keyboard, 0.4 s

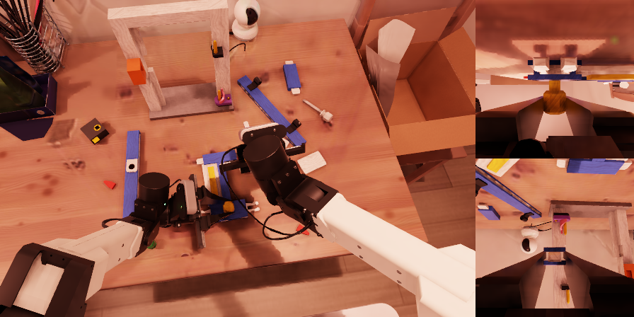R 35 588 299, -22 58 78, -97 -2 -26, 19. L -20 709 185, 93 34 17, -18 0 98, 26. Camera 752, 0 91 40, 100 0 0

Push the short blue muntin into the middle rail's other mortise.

R> a13 f5 s44 k2 e1 x19 L> x26
